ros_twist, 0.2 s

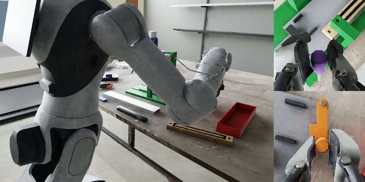R 529 -292 85, 59 27 -76, 40 -92 -1, 16. L 393 84 201, 64 -51 -57, -62 -78 0, 19. Camera -370 -711 445, 64 68 -36, 73 -68 0

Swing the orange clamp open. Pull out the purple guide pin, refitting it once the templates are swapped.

right_twist: {linear: {x: 0.054, y: -0.047, z: 0.001}, angular: {x: -0.01, y: 0.00, z: 0.69}}
right_gripper: {position: 0.010}
left_twist: {linear: {x: 0.004, y: 0.006, z: 0.006}, angular: {x: 0.01, y: -0.01, z: 0.03}}
left_gripper: {position: 0.014}
